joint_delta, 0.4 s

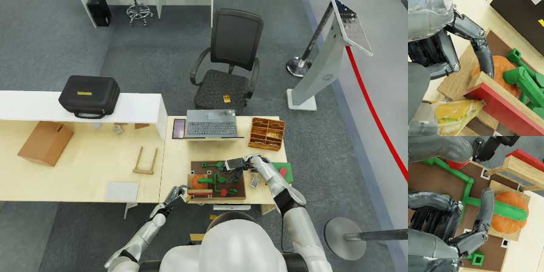R joints -66 -10 55 -39 0 58 -22, 388 -56 208, -76 53 -38, 62 76 -17, 33, tips 26 107 127, 18 146 136, 2 107 74, -20 110 78, -39 109 74. L joints -14 24 -41 -88 -1 9 -12, 337 118 152, 5 -92 -38, -100 -7 4, 23, tips 56 -114 113, 57 -144 129, 28 -105 68, 7 -114 72, -12 -119 68. Camera 79 48 1291, 46 -1 -89, -4 -100 -1

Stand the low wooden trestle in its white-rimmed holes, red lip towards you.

R500500500500500500500504t500500500i500499500m500500500r500500500 L494487495539496501472477t500500500i500500500
